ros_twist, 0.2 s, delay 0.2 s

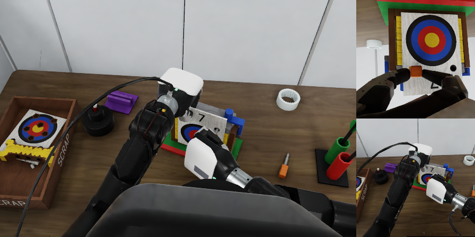R 445 -46 144, 88 -18 -44, 22 97 4, 16, tips -5 125 180, -4 159 176, -14 122 115, -33 124 111, -52 128 109. L 514 6 174, 15 -21 -97, 90 -38 22, 4, tips 9 133 173, 7 155 172, 17 123 114, 36 124 110, 55 128 108. Camera -3 21 815, 61 2 -79, 4 -100 0

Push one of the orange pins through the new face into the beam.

right_twist: {linear: {x: 0.016, y: -0.008, z: 0.000}, angular: {x: 0.00, y: 0.00, z: 0.00}}
right_gripper: {position: 0.000}
right_thumb: {thumb_x: 0.000, thumb_y: 0.000, thumb_z: 0.000}
right_index: {index_x: 0.000, index_y: 0.000, index_z: 0.000}
right_middle: {middle_x: 0.000, middle_y: 0.000, middle_z: 0.000}
right_ring: {ring_x: 0.000, ring_y: 0.000, ring_z: 0.000}
right_little: {little_x: 0.000, little_y: 0.000, little_z: 0.000}
left_twist: {linear: {x: 0.000, y: 0.000, z: 0.000}, angular: {x: 0.00, y: 0.00, z: 0.00}}
left_gripper: {position: 0.000}
left_thumb: {thumb_x: 0.000, thumb_y: 0.000, thumb_z: 0.000}
left_index: {index_x: 0.000, index_y: 0.000, index_z: 0.000}
left_middle: {middle_x: 0.000, middle_y: 0.000, middle_z: 0.000}
left_ring: {ring_x: 0.000, ring_y: 0.000, ring_z: 0.000}
left_little: {little_x: 0.000, little_y: 0.000, little_z: 0.000}
